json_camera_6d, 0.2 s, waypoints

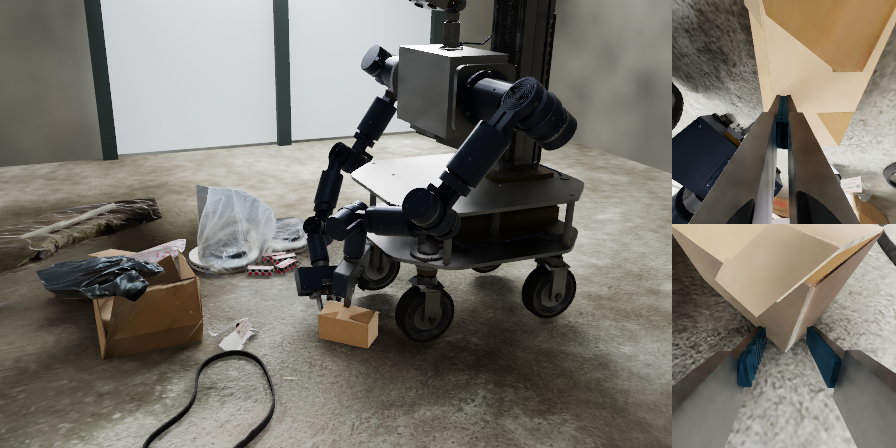R -14 273 1937, 18 87 -45, -94 2 -35, 37. L 32 220 1880, -8 82 57, -41 49 -77, 0. Camera 944, 0 -94 -34
{"right": {"position": [-0.014, 0.273, 1.937], "rotation": [0.294, -0.484, -0.824, -0.938, 0.019, -0.345], "gripper": 0.037}, "left": {"position": [0.032, 0.220, 1.880], "rotation": [0.908, 0.298, -0.295, -0.412, 0.494, -0.766], "gripper": 0.000}}

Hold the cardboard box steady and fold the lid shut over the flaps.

{"right": {"position": [-0.014, 0.273, 1.937], "rotation": [0.294, -0.485, -0.824, -0.938, 0.018, -0.346], "gripper": 0.053}, "left": {"position": [0.031, 0.214, 1.872], "rotation": [0.908, 0.298, -0.295, -0.411, 0.494, -0.766], "gripper": 0.000}}
